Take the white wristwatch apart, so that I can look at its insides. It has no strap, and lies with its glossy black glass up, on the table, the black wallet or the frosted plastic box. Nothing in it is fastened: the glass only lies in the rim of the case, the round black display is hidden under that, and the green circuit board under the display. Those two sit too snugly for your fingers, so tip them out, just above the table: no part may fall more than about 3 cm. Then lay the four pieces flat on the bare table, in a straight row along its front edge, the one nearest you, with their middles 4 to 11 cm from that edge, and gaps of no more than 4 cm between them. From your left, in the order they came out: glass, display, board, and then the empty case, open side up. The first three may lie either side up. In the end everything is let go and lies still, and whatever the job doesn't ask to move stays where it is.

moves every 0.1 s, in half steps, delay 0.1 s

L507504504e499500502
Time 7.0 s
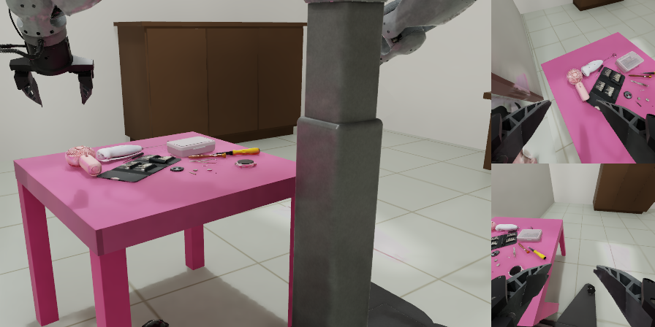C516 R550540553447561560575500566079e626452468 L406537495489582556598501518079e478466417

L523516515497506497500e500504508
L551534531493514494500e499508516
L577548549492520491500e501512525
L604558559489526488500e501514532
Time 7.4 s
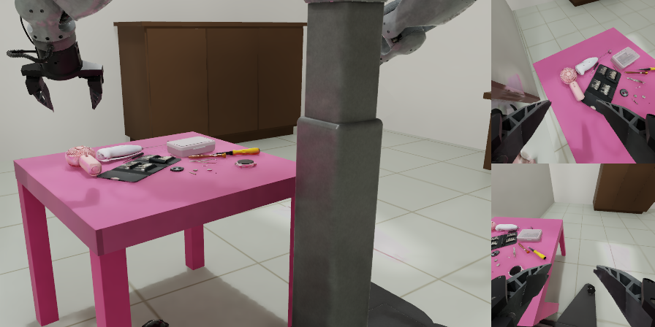C516 R550540553447561560575500566079e626452468 L415543500496585553600499510079e479467420

L624564567487530488500e502516538
L640564572484536489500e502516544
L652564571484542491500e502516551
L658558566483548495500e501516554
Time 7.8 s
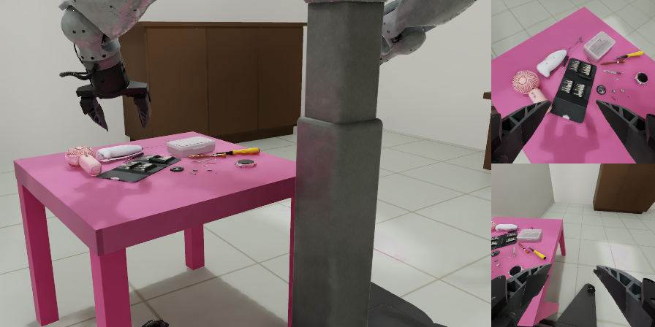C516 R550540553447561560575500566079e626452468 L442556513513590541599492485079e479470428

L661552557482550499500e502514557
L656544549483552501500e502512557
L649538539484556506500e502510559
L633532530485556510500e502506559
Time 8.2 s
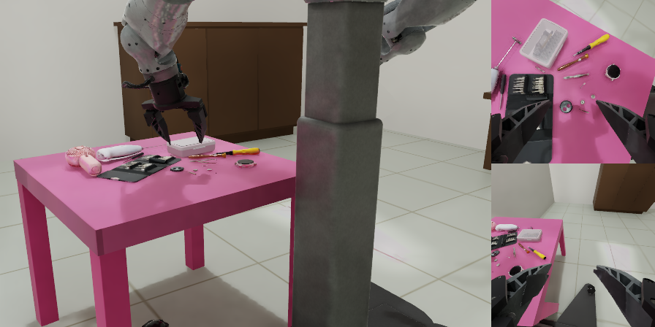C516 R550540553447561560575500566079e626452468 L469565522523594525589490456079e480472437

L617524521487554515500e502504557
L598520514489554518500e503502553
L581518509490552520500e502500551
L560514507492546521500e501498548
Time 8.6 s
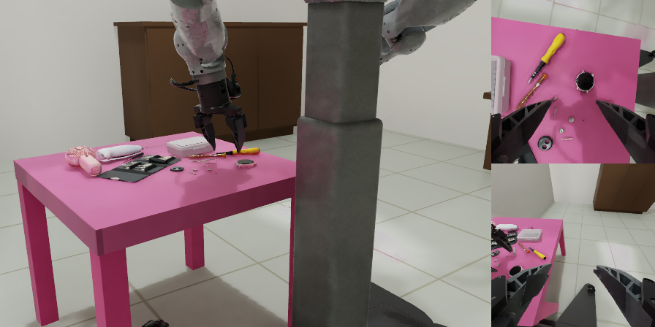C516 R550540553447561560575500566079e626452468 L493570525516598506564494423079e480473449

L544510505494542521500e500496542
L530508504496536520500e500496535
L521506506499528516500e500496527
L512504503499520512500e500498521
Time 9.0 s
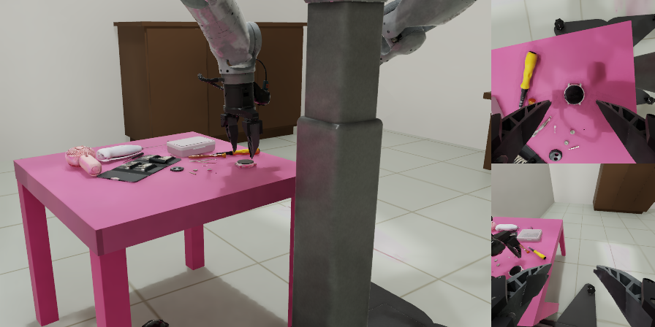C516 R550540553447561560575500566079e626452468 L500572526504600500543499410079e480472456

L505502504500512508500e501498513
L501500502499506504500e500500506
hold
hold
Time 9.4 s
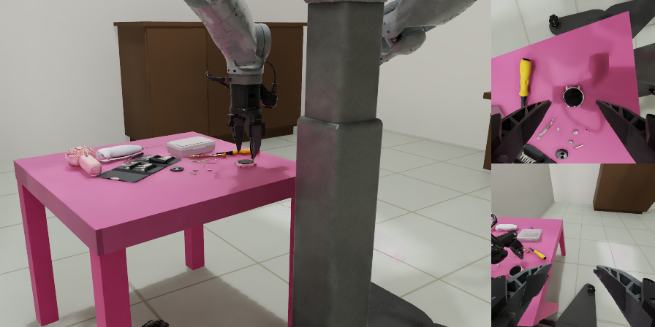C516 R550540553447561560575500566079e626452468 L501573526500600500538500407079e481472458

hold
hold
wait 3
L500504500500500500460
L500508500500500500460
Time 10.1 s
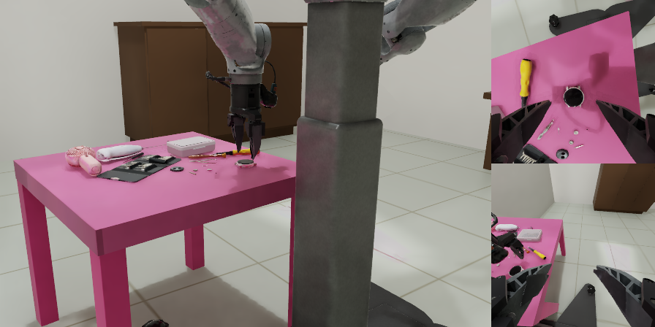C516 R550540553447561560575500566079e626452468 L501573526500600499538500407066e481472459

L500512500500498500460
L500512500500498500473
L501512498500500500485
L501510498500500500495
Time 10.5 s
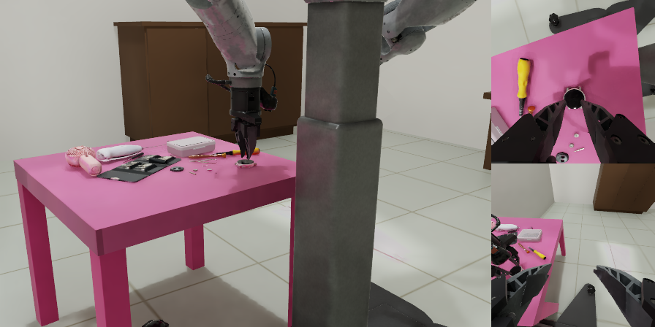C516 R550540553447561560575500566079e626452468 L500575527500600500538500407021e482472460

L501508498
L502506499
L502504499
L502504499
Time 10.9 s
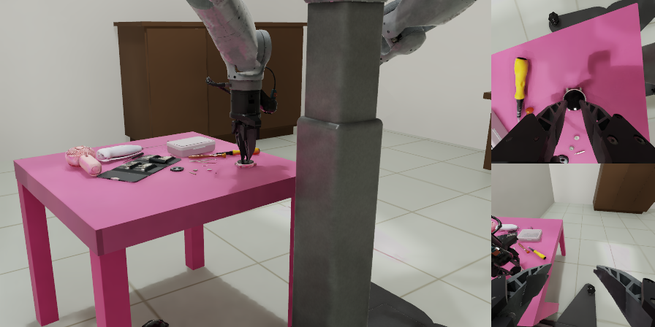C516 R550540553447561560575500566079e626452468 L500576527499600500538500407021e482472460

L501504498
L501504498
L502504499
L502504499
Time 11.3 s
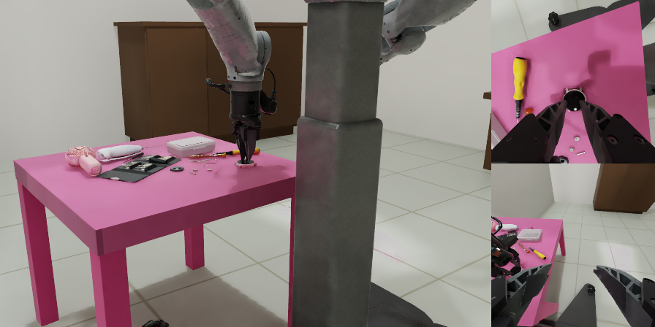C516 R550540553447561560575500566079e626452468 L500576527499600500538500407021e483472460

L500500500
L500500500
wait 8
L500496500500500500526
L500490500500500500526
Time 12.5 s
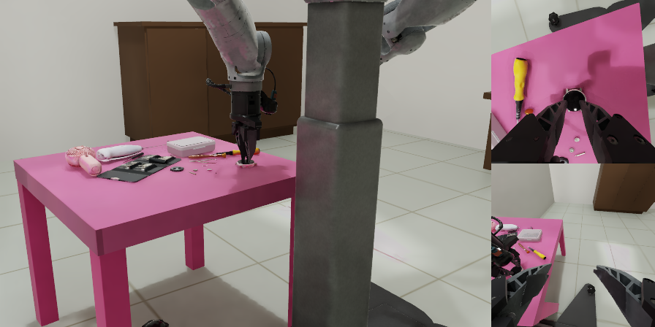C516 R550540553447561560575500566079e626452468 L501576527500600500538500408030e483472460

L500492500500500500516
L498496501
hold
hold
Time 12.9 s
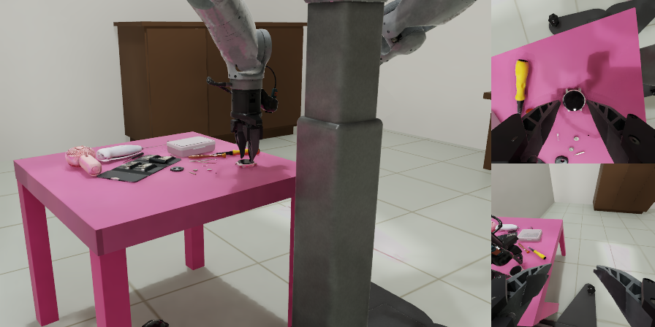C516 R550540553447561560575500566079e626452468 L501576527500600500538500408045e483472460

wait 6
L500504500e501500498
L501510498e504502499
L501512496e507502498
L504508499e506502500
L507504498
L506502500
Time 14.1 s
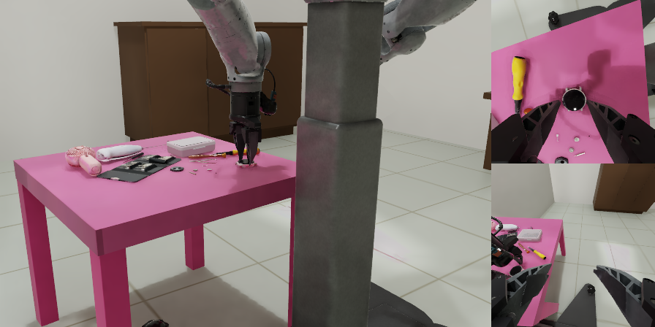C516 R550540553447561560575500566079e626452468 L500577526499600500538500408045e483472460

L506500500
L504500501
L504500501
L504500501
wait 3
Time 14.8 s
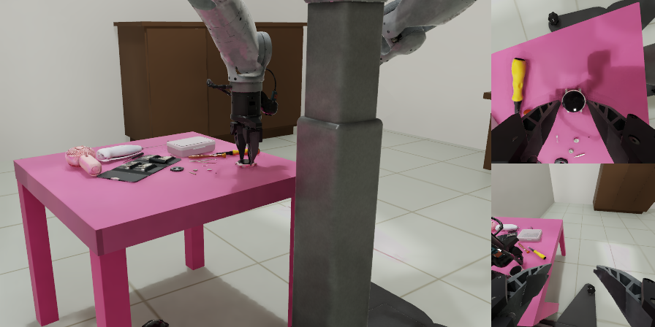C516 R550540553447561560575500566079e626452468 L501577527500600500538500408045e483472460

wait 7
L500502500500500500489
L500502500500500500489
L500500500500500500493
hold
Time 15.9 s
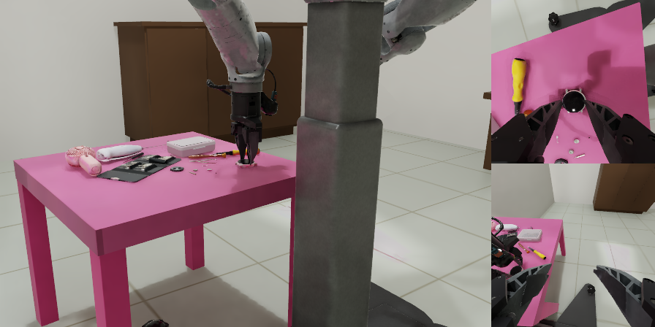C516 R550540553447561560575500566079e626452468 L501577527500600500538500408037e483472460

hold
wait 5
L500486500
L500472500
L498478501
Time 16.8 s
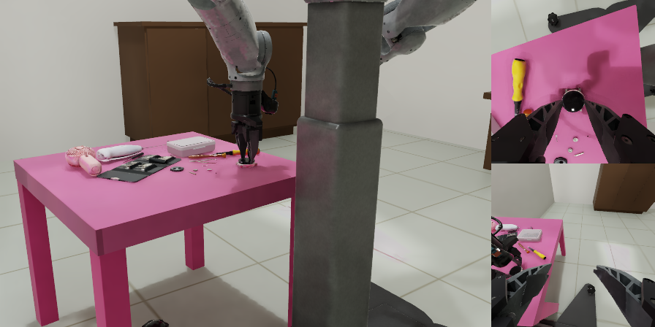C516 R550540553447561560575500566079e626452468 L501575526500600499538499408036e483472460

L499492502
hold
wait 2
L482500476502492501500
L464500450500482500500
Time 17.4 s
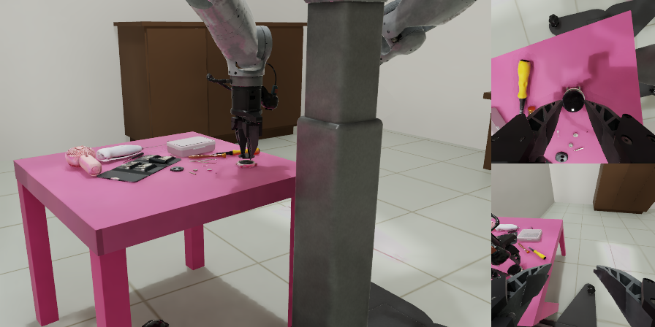C516 R550540553447561560575500566079e626452468 L500573525500600501539500408036e481472456

L459502440498480499500
L464496446500480500500
L462492443502480501500
L462492443502480501500
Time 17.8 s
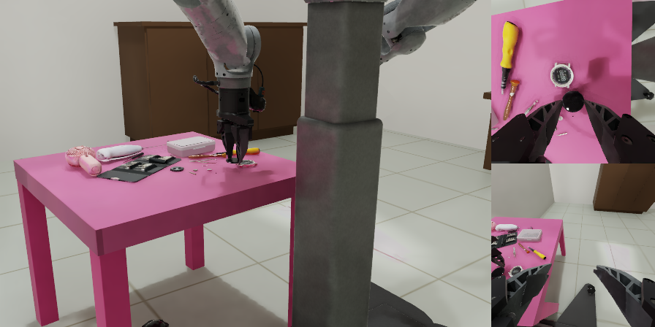C516 R550540553447561560575500566079e626452468 L493573514500600500551500414036e478472446

L462498443501480498500
L462502443501480498500
L458506442500480500500
L462510443500480500500e513494448
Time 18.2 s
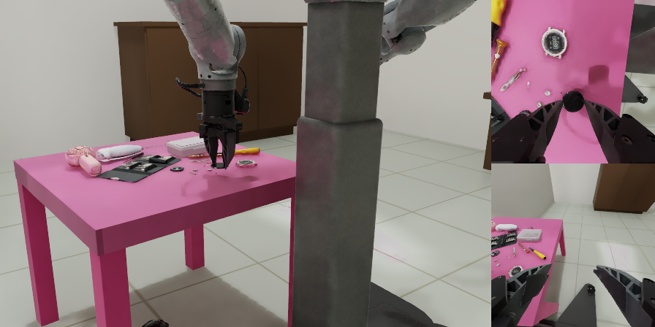C516 R550540553447561560575500566079e626452468 L484574501500600500564500423036e476470433

L460516443499478502500e518494451
L461518441500478500500
L459512440500480500500
L457504440500480500500
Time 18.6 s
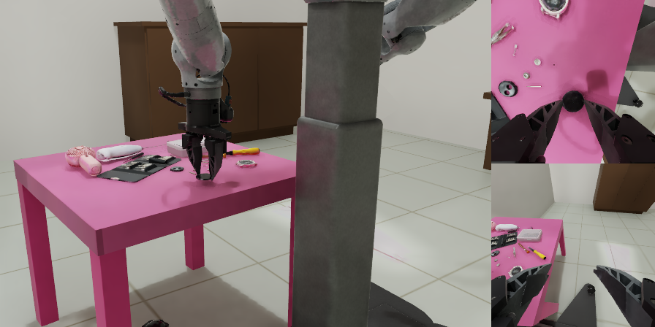C516 R550540553447561560575500566079e626452468 L478576491500600500573500432036e477468425

L464502446500482500500
L475502466499488502500
L481502474500490500500
L482502476500490500500
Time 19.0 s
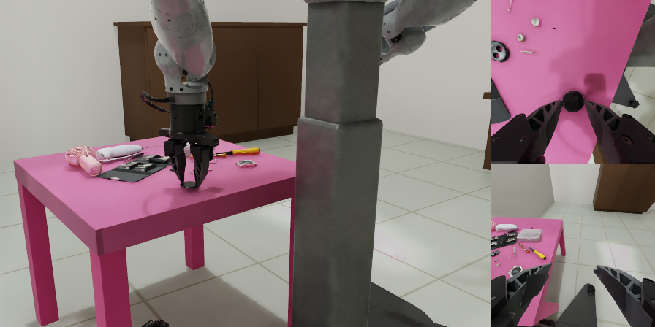C516 R550540553447561560575500566079e626452468 L472577482500600500580500440036e478466418

L477502472499490502500
L483502479500492500500
L484502483
L487502488500496500500e513500491
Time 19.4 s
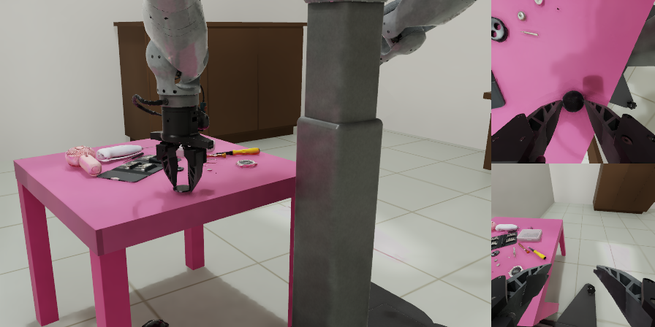C516 R550540553447561560575500566079e626452468 L469577477500600499583500445036e478465415

L489502488e515500492
L496502491500494500500
L495502490
L494502492500496500500
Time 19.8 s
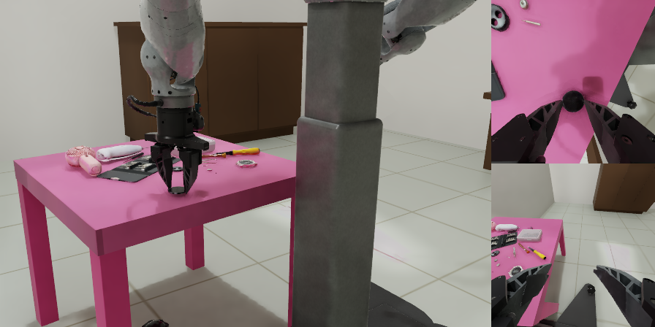C516 R550540553447561560575500566079e626452468 L467578475500600499585500447036e480464414

L494502492502496501500
L495502494
L499500496
hold
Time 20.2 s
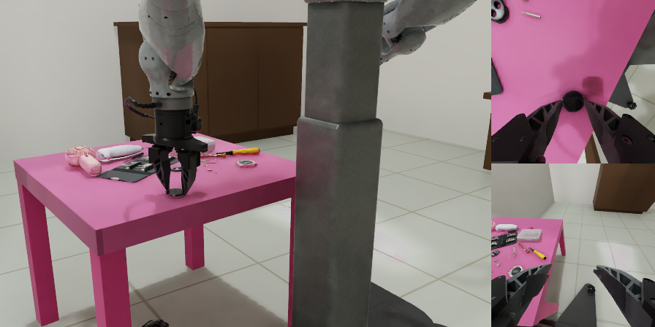C516 R550540553447561560575500566079e626452468 L466578474499600500586500448036e480464413

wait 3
L498502501
L499504502
L500504500
L500504500
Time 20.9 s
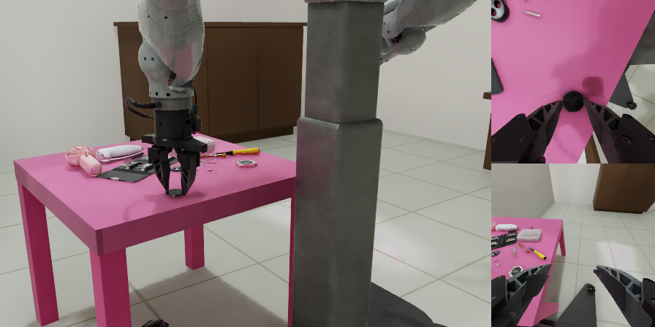C516 R550540553447561560575500566079e626452468 L466578473499600500586500449036e481464413

L501504502
L501504502
L501504502
L501504502
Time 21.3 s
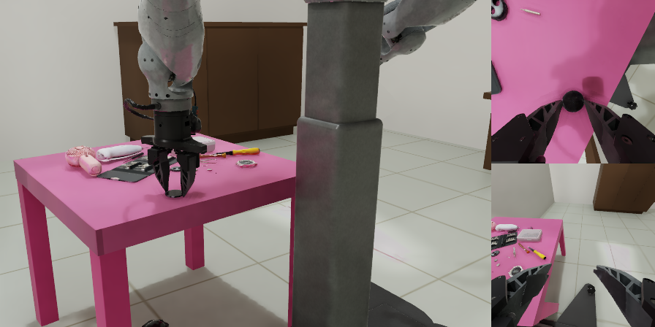C516 R550540553447561560575500566079e626452468 L465579473499600500586501449036e481464413

L501504502
L503504503
L503504503
L503504503
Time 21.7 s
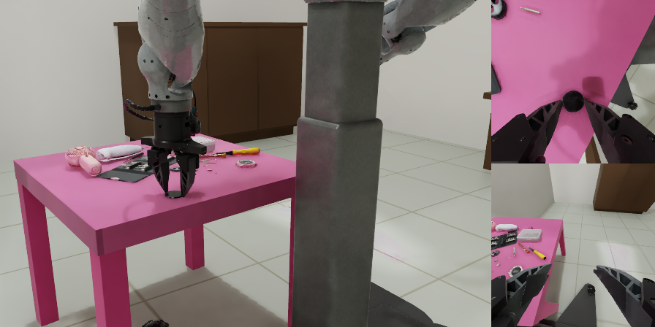C516 R550540553447561560575500566079e626452468 L465579473499600500586501449036e481464413

L500500500
hold
L500498500
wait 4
L500500500500500500522
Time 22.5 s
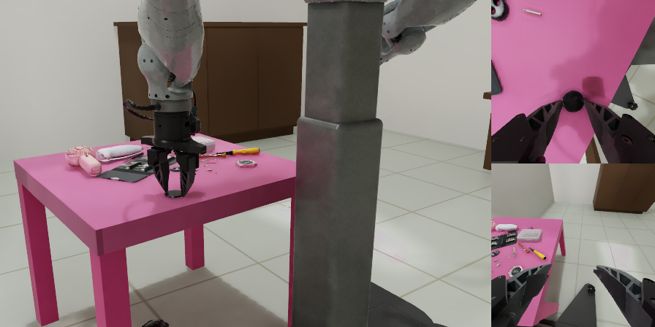C516 R550540553447561560575500566079e626452468 L465579474499600500586501449036e481464413

L500500500500500500522
L500482500500500500513
L500466500
L505458510513506491500
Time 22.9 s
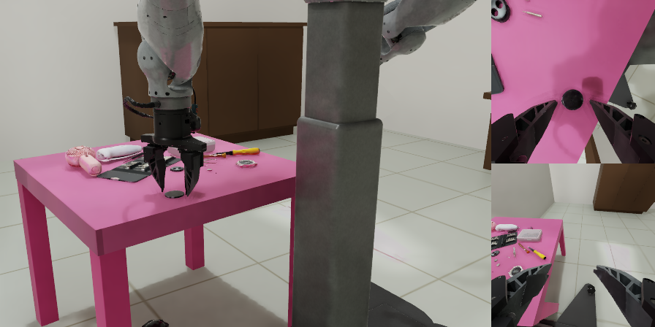C516 R550540553447561560575500566079e626452468 L465577474500600500586500449057e480463412

L513456518525512480500
L508456515527512479500
L508456515527512479500
L511458513527512479500
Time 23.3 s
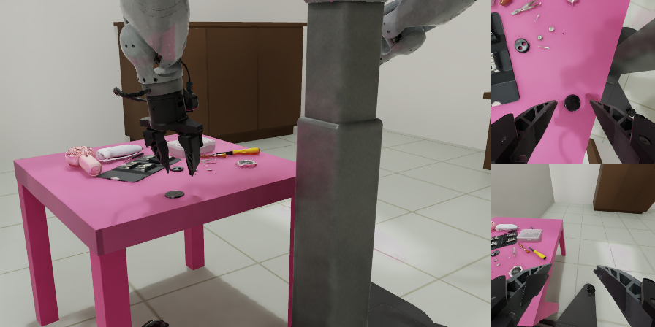C516 R550540553447561560575500566079e626452468 L469567478516597519581498441057e477457405

L508458515527512479500
L502476507516508488500
L494494498
hold
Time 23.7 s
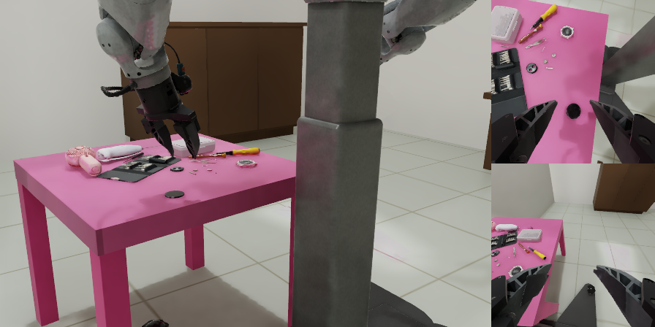C516 R550540553447561560575500566079e626452468 L470561480527592529577498436057e475454401

hold
hold
L507508506501500498500e502506507
L526524532507500492500e505524524
L553540569515500485500e511544549
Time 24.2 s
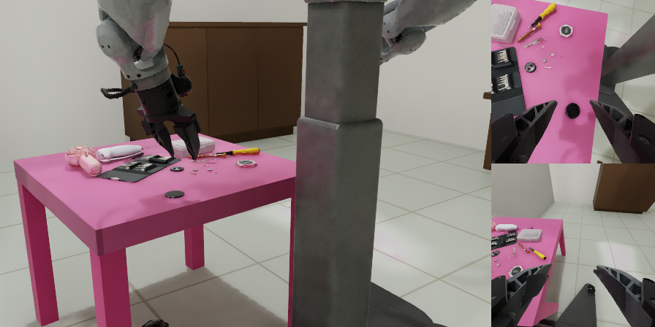C516 R550540553447561560575500566079e626452468 L472563482529591530577497436057e476456405

L574550603520502481500e512558574
L590548628523506478500e511562599
L596538644523510478500e508558615
L591524647524514482500e505548620
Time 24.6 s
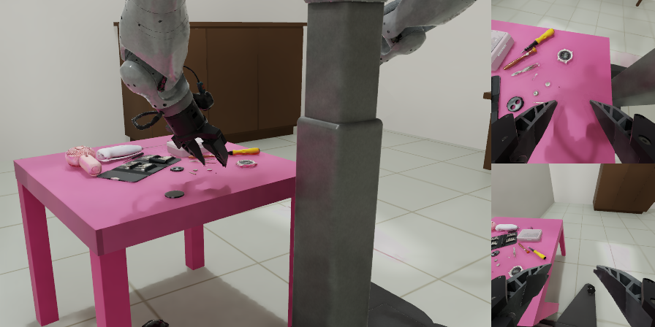C516 R550540553447561560575500566079e626452468 L489572505543580542574496433057e477466420

L576510632522514488500e501532613
L557502604517512492500e499518591
L534500564509508496500e499510560
L513500529e500504527
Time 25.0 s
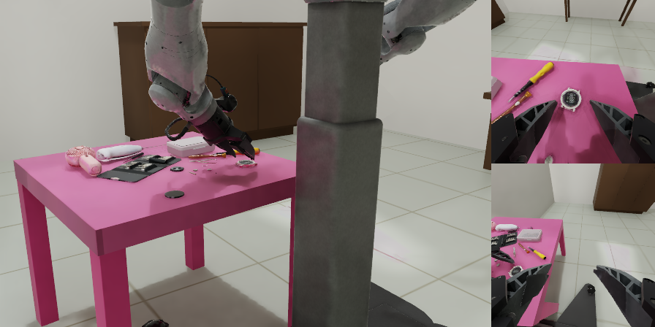C516 R550540553447561560575500566079e626452468 L501573526552571548568500427057e478471437

L504500509
L503498505
L503498505
L503498505
L503498505
L503498505
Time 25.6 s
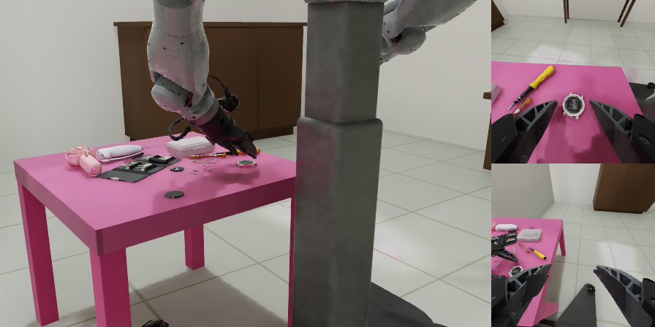C516 R550540553447561560575500566079e626452468 L501574527552571548568500426057e478472439

hold
hold
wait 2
L500504500
L500508500
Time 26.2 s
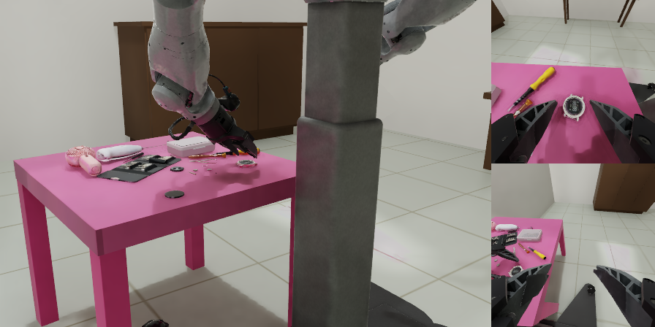C516 R550540553447561560575500566079e626452468 L501574527552571548568500426057e478472440

L501512498
L501512498
L501512498
L501512498
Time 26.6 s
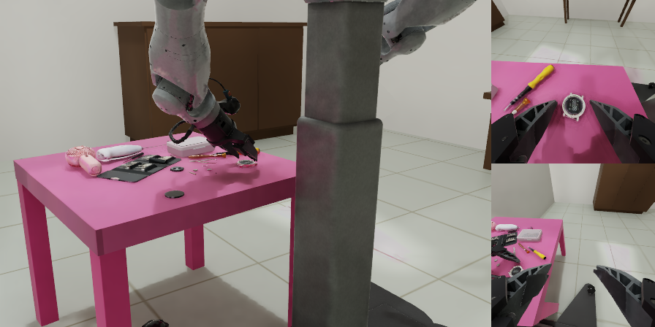C516 R550540553447561560575500566079e626452468 L502576527552571548568500426057e479472441

L501512498
L501512498
L500510500
L500506500
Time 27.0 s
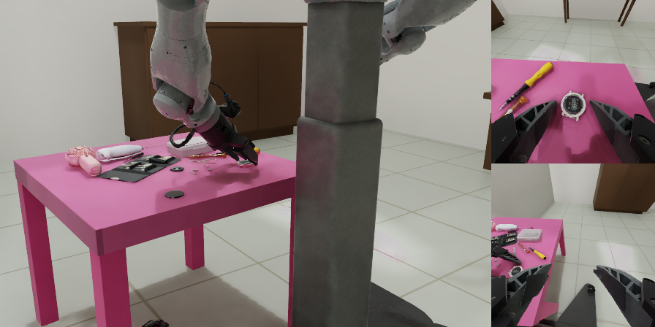C516 R550540553447561560575500566079e626452468 L502578527552571548568500426057e479472443

hold
hold
hold
L501500498500502500477
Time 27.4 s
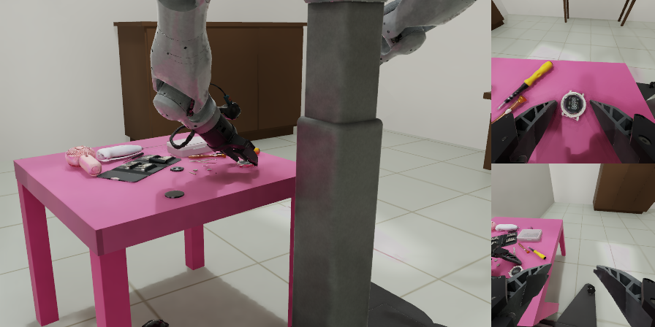C516 R550540553447561560575500566079e626452468 L502578527552571548568500426057e479473444

L500500500500502500477
L500500500500500500486
L501500498500500500493
L501500498500500500493
